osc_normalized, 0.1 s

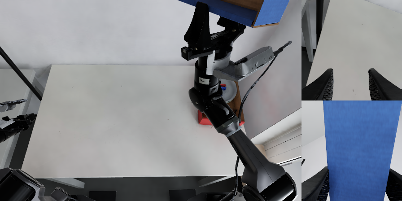R 300 -118 647, 27 17 95, 54 -84 0, 65. L 284 450 167, 73 -13 -67, 11 -95 31, 44. Camera -3 1 850, 48 -3 -87, 1 -100 3

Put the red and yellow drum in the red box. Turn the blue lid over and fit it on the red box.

[0.000, 0.000, 0.000, -0.106, -0.068, -0.303, -0.26, 0.000, 0.000, 0.000, 0.008, -0.007, -0.001, 0.04]
